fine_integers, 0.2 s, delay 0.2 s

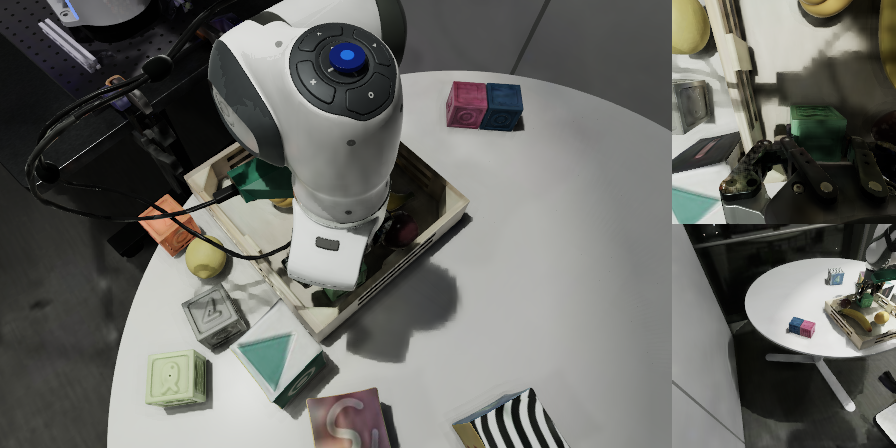R 630 -107 38, 0 0 -100, 27 96 0, 53. Camera 764 -264 571, -30 34 -89, 75 66 0
63004,-10681,3843,-4272,-31081,-33,5252

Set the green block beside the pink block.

62785,-10024,9790,-3999,-31129,71,1204
